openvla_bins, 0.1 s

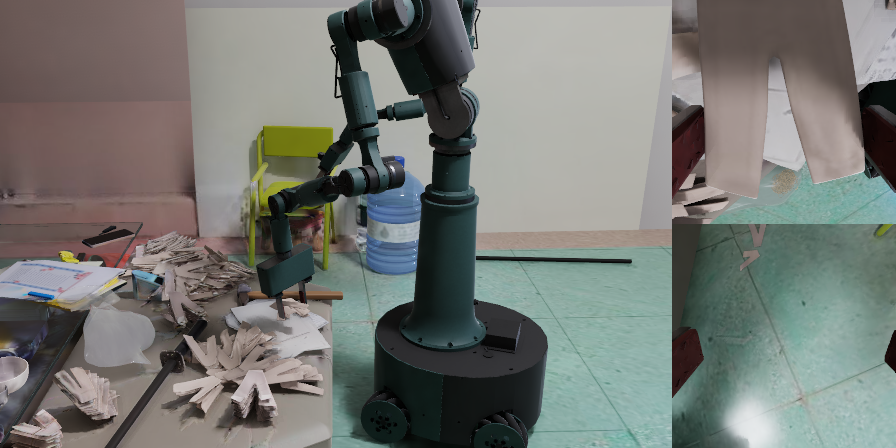R -48 -161 2620, -49 74 47, 35 -32 88, 86. L -110 209 1908, 12 92 38, 70 -35 62, 65. Base. Head 32 64. Camera 942, 0 -94 -34

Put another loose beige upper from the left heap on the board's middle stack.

128 128 128 128 128 128 255 127 123 148 127 150 138 178 128 128 128 128 128
